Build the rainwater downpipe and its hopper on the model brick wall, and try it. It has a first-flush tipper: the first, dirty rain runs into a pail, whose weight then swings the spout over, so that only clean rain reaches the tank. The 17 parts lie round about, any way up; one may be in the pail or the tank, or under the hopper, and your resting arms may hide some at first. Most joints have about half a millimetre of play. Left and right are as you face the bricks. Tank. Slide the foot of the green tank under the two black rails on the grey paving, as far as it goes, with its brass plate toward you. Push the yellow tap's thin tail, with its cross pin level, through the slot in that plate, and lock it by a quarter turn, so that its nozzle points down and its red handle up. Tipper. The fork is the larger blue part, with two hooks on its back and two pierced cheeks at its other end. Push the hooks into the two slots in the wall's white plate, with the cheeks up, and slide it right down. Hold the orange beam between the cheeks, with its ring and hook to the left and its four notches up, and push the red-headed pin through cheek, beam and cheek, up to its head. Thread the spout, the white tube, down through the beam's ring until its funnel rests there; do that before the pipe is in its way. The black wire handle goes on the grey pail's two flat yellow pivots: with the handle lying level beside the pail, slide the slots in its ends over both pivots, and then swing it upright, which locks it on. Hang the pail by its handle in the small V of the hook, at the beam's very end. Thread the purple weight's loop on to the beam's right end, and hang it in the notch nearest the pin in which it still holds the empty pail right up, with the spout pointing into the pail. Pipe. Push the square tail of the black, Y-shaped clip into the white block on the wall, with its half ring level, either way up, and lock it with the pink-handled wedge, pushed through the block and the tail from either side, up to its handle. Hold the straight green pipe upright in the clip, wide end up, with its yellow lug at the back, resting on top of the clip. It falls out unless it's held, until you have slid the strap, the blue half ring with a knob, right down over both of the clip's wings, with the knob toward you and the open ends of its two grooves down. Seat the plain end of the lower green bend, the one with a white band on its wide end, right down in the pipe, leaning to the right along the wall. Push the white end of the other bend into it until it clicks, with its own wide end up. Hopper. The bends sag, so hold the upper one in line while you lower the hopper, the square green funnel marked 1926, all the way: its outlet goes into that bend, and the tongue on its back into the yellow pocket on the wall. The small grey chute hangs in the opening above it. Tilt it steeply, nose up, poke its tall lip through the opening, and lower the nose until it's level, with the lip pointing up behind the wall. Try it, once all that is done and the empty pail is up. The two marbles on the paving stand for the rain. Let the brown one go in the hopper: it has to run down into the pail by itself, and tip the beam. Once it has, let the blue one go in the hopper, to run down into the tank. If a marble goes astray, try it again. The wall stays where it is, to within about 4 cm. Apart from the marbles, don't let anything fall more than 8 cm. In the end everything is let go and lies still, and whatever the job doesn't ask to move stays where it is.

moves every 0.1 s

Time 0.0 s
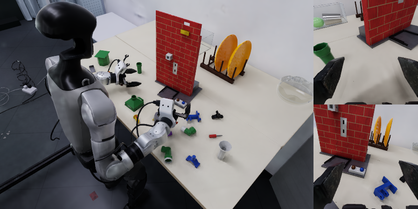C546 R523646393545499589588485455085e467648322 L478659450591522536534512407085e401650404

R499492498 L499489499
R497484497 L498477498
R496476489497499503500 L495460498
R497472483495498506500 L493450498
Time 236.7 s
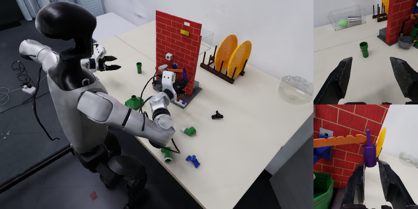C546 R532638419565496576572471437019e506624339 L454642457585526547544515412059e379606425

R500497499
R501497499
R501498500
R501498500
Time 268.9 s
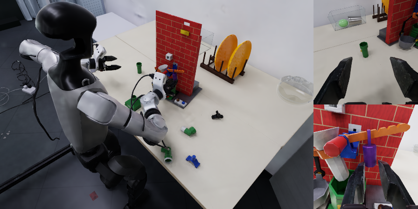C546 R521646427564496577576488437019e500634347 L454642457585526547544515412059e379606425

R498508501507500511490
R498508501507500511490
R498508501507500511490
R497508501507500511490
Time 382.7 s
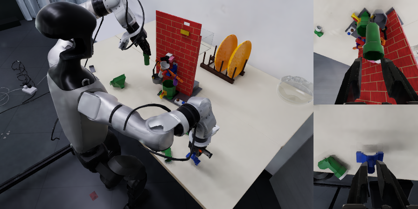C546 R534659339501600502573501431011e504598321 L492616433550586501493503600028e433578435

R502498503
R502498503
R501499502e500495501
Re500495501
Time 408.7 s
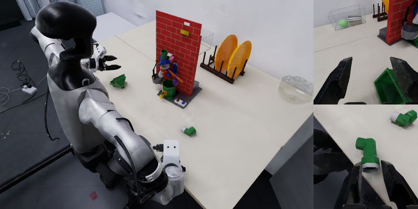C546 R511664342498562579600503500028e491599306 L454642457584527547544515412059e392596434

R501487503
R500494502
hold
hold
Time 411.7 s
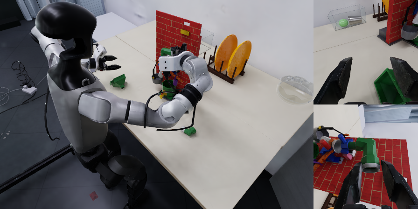C546 R514605421464525590490403523028e510610347 L454642457584527547544515412059e392596434

R493483534505496485490
R499491524504498491490
R503497515503499495490
R502498513503499496490
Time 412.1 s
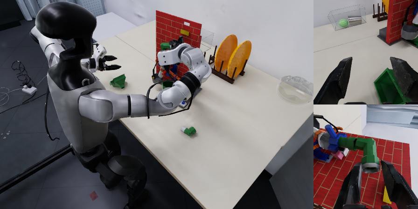C546 R514605429464527590480404521028e509606357 L454642457584527547544515412059e392596434

R501496510503498497490
R501495508503498498490
R499492505503498498490
R497492503502499498490
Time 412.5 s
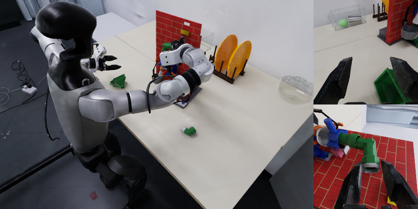C546 R516606431464526590480404520028e508603360 L454642457584527547544515412059e392596434

R496492503
R496491503
R496489502503499499490
R496489502503499499490
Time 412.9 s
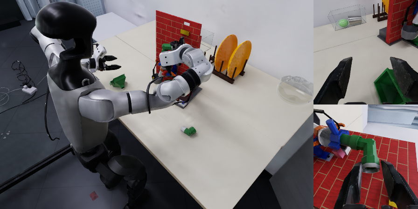C546 R515607431464527589479404520028e508604360 L454642457584527547544515412059e392596434

R497489502503499499490
R498492501
R499495501
R498498501
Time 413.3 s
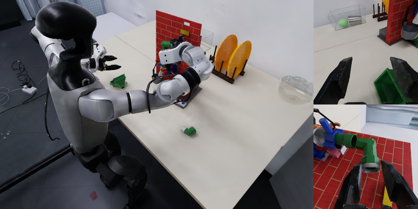C546 R515604432464525590478404519028e508603360 L454642457584527547544515412059e392596434

R499499501
hold
hold
hold
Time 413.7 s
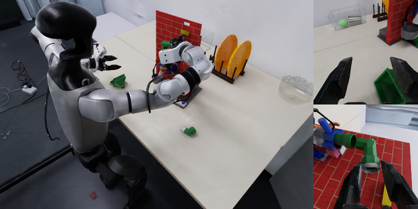C546 R515604432464525590478404518028e508603361 L454642457584527547544515412059e392596434

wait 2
R499501499
R499503499
R499504498
R502504498501501499490
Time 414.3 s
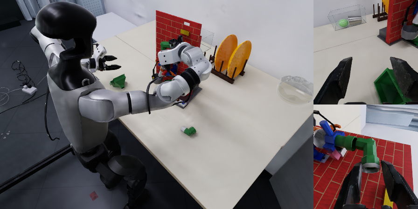C546 R514605432463525589478404518028e509604360 L454642457584527547544515412059e392596434

R502502498
R502501499
R502501499
R503501498
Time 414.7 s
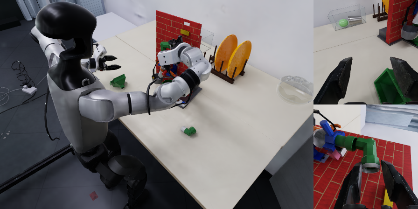C546 R514605432464525590477404517028e509605359 L454642457584527547544515412059e392596434

R503501498
R502501499
hold
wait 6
R501501500499500501490
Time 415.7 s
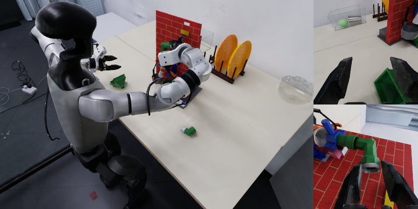C546 R515606431464525590477404518028e509605359 L454642457584527547544515412059e392596434

R500503500
R499503500
R497504501
R498506501
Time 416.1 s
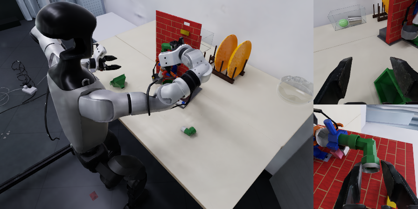C546 R515607431464525590478404518028e509605359 L454642457584527547544515412059e392596434

R499508501
R499508501
R499506501
R498506501
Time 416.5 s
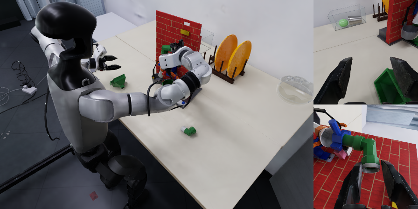C546 R515609431464525590478404518028e509606359 L454642457584527547544515412059e392596434

R498505501
R498505501
R498503501
R499503501
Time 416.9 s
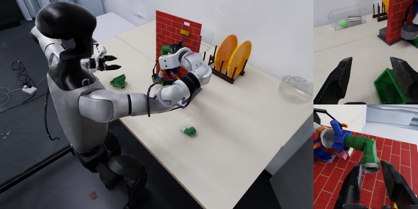C546 R515609431464525590478404517028e509607359 L454642457584527547544515412059e392596434

R499502501
R499503500
R498502501
R499502501
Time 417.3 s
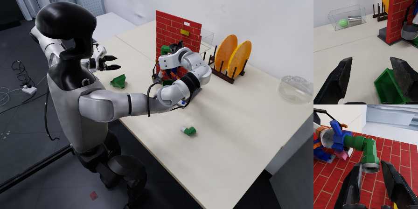C546 R515609431464525590478404517028e509607359 L454642457584527547544515412059e392596434

R500502500
R500502500
R499502500
R499502500
